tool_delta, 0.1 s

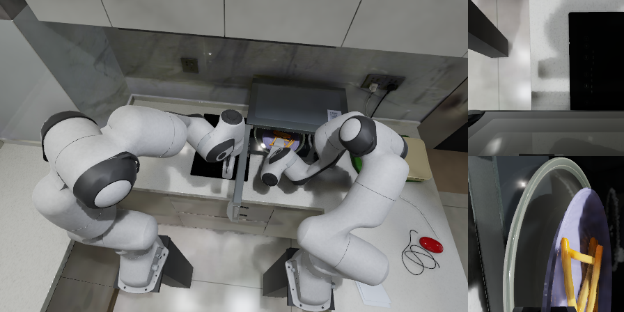R 239 1114 691, 25 54 80, 17 -84 51, 4. L 5 900 517, 0 100 1, 15 -1 99, 0. Camera 1225, 2 86 52, 100 -2 0

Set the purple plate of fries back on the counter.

R489483471499498500496 L509504507500513499500
